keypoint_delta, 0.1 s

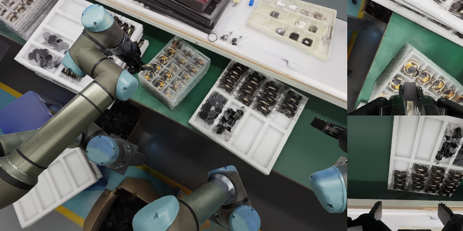R 473 579 115, 21 87 44, -90 0 43, 88. L -139 736 411, 24 97 9, 4 -10 99, 21. Camera 1000, 0 97 26, 100 0 0

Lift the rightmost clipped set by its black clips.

L552494490504504465495500508
